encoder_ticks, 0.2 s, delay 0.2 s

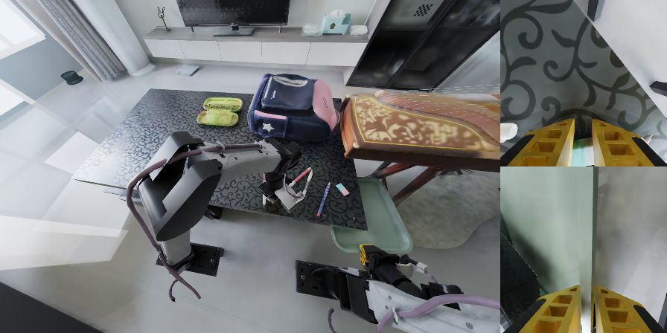R joints -91 101 21 -18 -38 -12, 103 -374 -57, 62 10 -77, -77 -10 -63, 9. L joints -43 117 80 -54 17 91, 237 -54 16, -21 -19 -96, -72 69 2, 14. Camera 62 -8 551, 48 13 -87, 14 -99 -7
1014,3194,2284,1842,1616,1916,9,1558,3379,2953,1434,2237,3081,14

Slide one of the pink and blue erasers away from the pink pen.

1014,3194,2284,1841,1616,1916,0,1654,3405,2998,1388,2216,3202,13
